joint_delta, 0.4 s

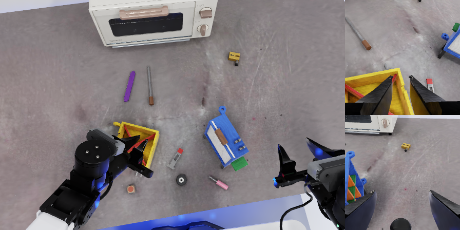R joints 5 29 31 -28 -1 0, 250 -280 190, 87 8 -48, 9 -100 0, 64. L joints -30 82 42 4 13 -2, 327 70 122, 57 -58 -57, -62 -77 16, 21. Camera 153 10 764, 34 -4 -94, -14 -99 0

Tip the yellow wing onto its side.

R500500500500500500499 L558598653248397524499
